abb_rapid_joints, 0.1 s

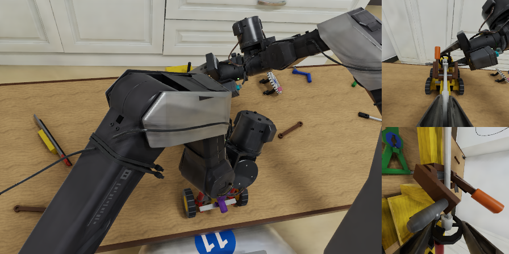R joints 26 136 -101 -4 37 -142, 465 16 436, 17 85 -51, -5 52 85, 45. L joints -60 132 -53 -59 63 -22, 328 8 437, 86 5 -50, 8 -100 4, 11. Camera -39 181 992, 54 -20 -81, -19 -97 12
T_ROB_R: MoveAbsJ [26.4,136.2,-101.0,-3.6,36.8,-142.2], vmax, fine, tool0;
T_ROB_R: g_MoveTo 44.5;
T_ROB_L: MoveAbsJ [-59.7,132.5,-52.9,-59.3,62.6,-22.2], vmax, fine, tool0;
T_ROB_L: g_MoveTo 10.8;

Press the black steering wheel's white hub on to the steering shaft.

T_ROB_R: MoveAbsJ [26.5,135.6,-99.6,-4.5,36.7,-141.7], vmax, fine, tool0;
T_ROB_R: g_MoveTo 0.0;
T_ROB_L: MoveAbsJ [-59.4,132.5,-53.2,-59.4,62.5,-22.3], vmax, fine, tool0;
T_ROB_L: g_MoveTo 0.0;
